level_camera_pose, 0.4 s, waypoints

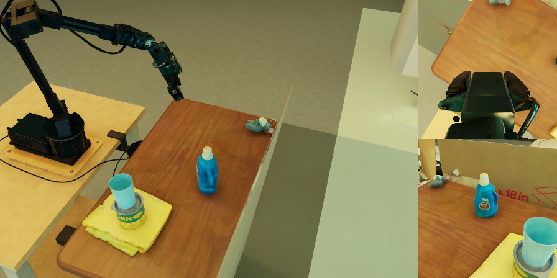R -81 590 851, 39 92 8, 19 0 -98, 51. Camera 730, 0 67 74, 100 0 0
R480648463539592508519500402051

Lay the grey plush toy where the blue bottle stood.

R479647463539592507519499402052
